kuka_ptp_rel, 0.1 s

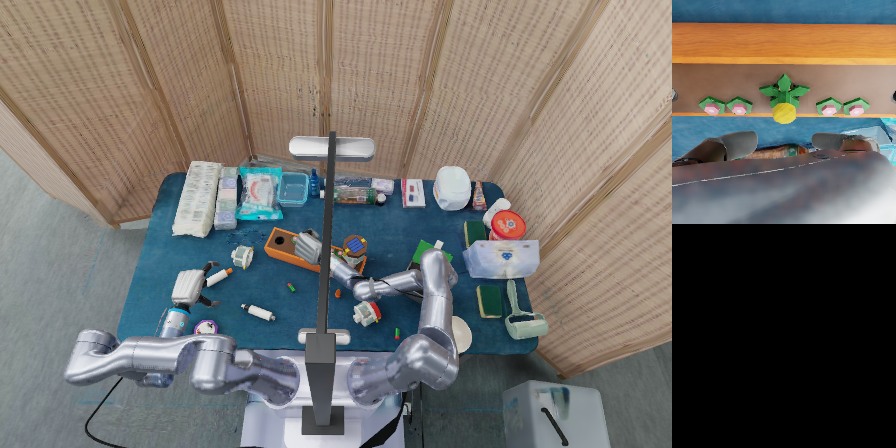R joints 70 -97 23 -93 -36 45 -115, 451 45 139, 49 -16 -85, 31 95 0, 47, tips -14 93 126, -23 137 135, -28 82 85, -45 82 78, -63 85 73. L joints -2 -61 2 -107 90 85 4, 287 335 177, 35 -60 -72, 93 12 36, 103, tips 0 65 143, 9 159 147, 16 84 79, 34 89 74, 51 88 66. Camera -188 -7 1331, 52 -1 -85, 2 -100 3

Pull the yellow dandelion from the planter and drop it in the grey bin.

R: PTP_REL {A1 -0.36, A2 -0.14, A3 0.14, A4 0.10, A5 -0.43, A6 -0.42, A7 0.82}
R: GRIP(45.4)
L: GRIP(102.4)
